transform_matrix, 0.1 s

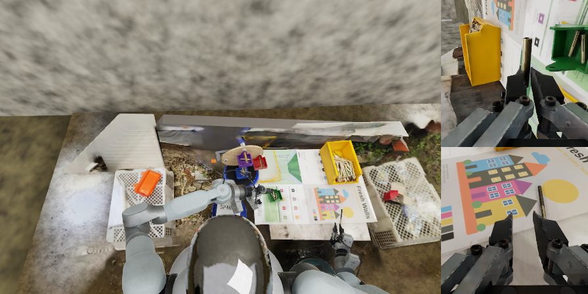R 226 -550 45, 84 -27 -47, -30 -95 0, 19. L 383 -238 111, 16 -88 -45, -7 45 -89, 8. Camera 59 8 1267, 44 1 -90, -1 -100 -2
right matrix: 0.453 -0.300 0.840 0.226 -0.140 -0.954 -0.266 -0.550 0.881 0.003 -0.474 0.045; gripper: 0.019
left matrix: -0.984 -0.066 0.164 0.383 -0.177 0.449 -0.876 -0.238 -0.016 -0.891 -0.453 0.111; gripper: 0.008

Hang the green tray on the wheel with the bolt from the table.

right matrix: 0.429 -0.318 0.846 0.217 -0.139 -0.948 -0.286 -0.561 0.893 0.005 -0.451 0.042
left matrix: -0.984 -0.067 0.166 0.383 -0.178 0.449 -0.876 -0.238 -0.016 -0.891 -0.454 0.111; gripper: 0.000
